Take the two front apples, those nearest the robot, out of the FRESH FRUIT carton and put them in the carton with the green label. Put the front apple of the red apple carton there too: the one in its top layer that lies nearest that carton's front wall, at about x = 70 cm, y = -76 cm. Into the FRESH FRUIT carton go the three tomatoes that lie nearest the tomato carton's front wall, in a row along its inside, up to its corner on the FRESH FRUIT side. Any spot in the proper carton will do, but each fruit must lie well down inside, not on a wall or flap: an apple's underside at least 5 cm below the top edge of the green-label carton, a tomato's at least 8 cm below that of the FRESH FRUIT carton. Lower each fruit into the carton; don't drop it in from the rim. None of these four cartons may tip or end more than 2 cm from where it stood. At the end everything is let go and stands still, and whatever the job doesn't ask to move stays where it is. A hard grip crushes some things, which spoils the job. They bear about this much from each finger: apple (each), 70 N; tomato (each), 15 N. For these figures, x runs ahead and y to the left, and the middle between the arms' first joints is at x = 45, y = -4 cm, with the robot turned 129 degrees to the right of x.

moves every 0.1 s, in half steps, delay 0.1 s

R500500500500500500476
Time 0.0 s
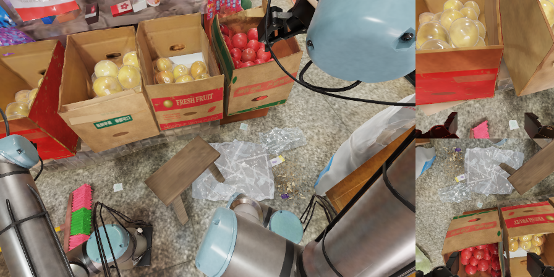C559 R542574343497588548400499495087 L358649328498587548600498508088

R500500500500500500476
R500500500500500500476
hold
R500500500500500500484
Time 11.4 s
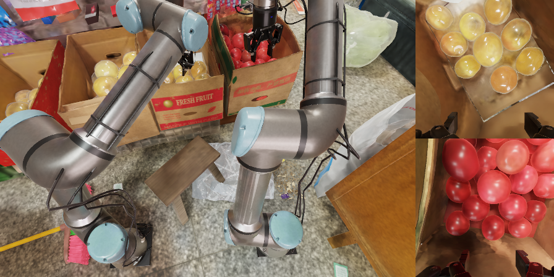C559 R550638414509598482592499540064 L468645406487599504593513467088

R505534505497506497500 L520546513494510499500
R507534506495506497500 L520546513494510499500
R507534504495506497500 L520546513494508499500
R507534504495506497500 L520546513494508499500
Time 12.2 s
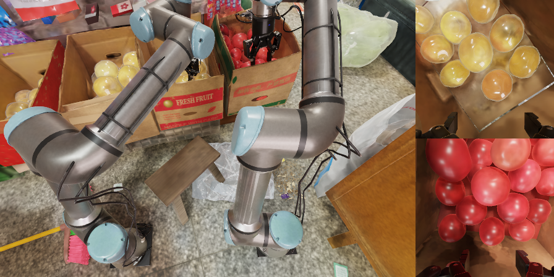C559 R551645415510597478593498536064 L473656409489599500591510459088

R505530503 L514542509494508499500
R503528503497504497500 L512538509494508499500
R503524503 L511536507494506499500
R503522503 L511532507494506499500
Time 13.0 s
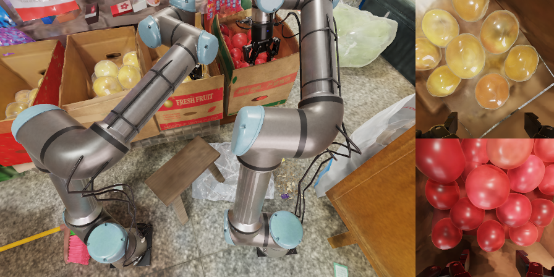C559 R552651416511596476594498533064 L476664411490599496589508454088

R503516503 L507520506
R501514502 L505518505498504500500
R501514502499502498500 L505516503
R501512502 L505514503
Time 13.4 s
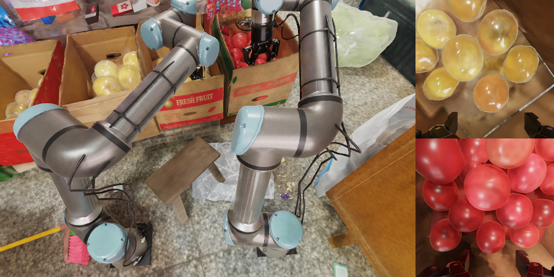C559 R552653416511596475594498533064 L476666411490599496588507453088

R502512500 L505514503498502500500
R502510500 L503512503
R502510500 L503512503
R502508500 L503512503498502500500
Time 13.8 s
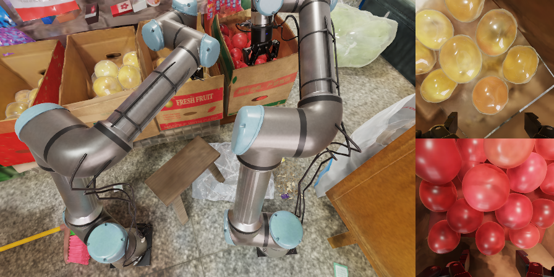C559 R553654416512596474595497532064 L477667411490599495588507452088

R501506502500502500500 L503510503
R502506500 L503510503
R502506500 L503510503
R502506500 L503510503498502500500
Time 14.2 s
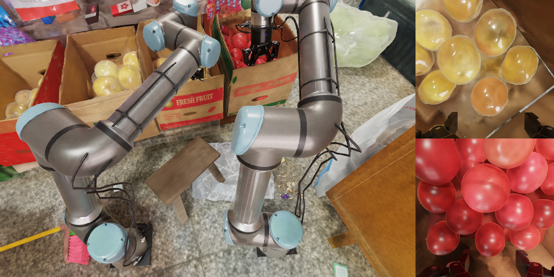C559 R553655416512596474595497532064 L477668412490599495587506452088

R502506500 L503510503
R500504500 L503510503
R500504500498502500500 L501510502
R500504500 L501510502
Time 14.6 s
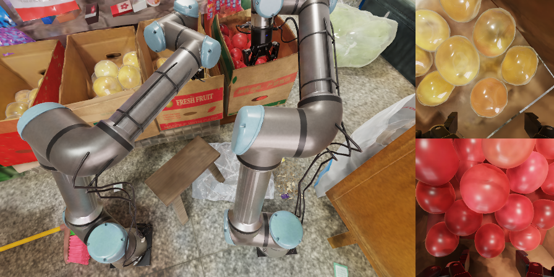C559 R553656416512596474595497532064 L478669412490599495587506451088

L501508502
L501506502
L501504502
hold
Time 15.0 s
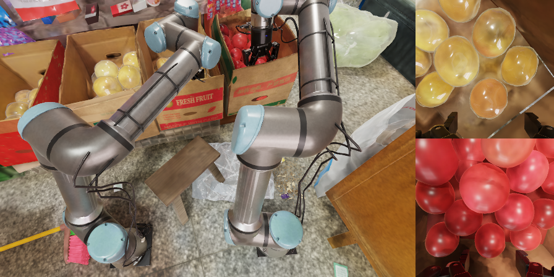C559 R553656416512596473595497531064 L478670412490599494587506451088

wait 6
R500510498 L498512500498502500500
R501520496 L498524500
R503530495 L496536499
R502534490 L495544497
R505536489 L495548497
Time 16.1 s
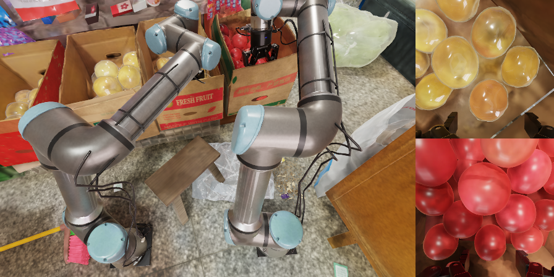C559 R553658416512596473595497531064 L478673412490599494587505450088

R505538489 L495550497
R505540489 L495548497
R503540488 L495546497
R502530490 L497536497
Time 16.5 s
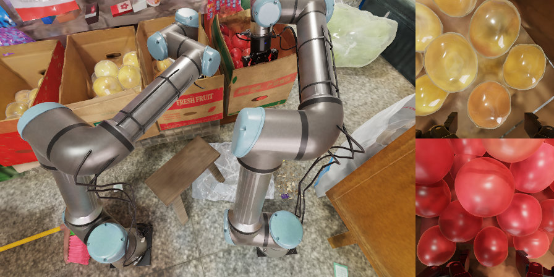C559 R553663415512596473595497531064 L477679412490599493586505450088

R502528490 L497534497
R504526493 L497532497
R504528491 L495532497
R504526491 L495532497
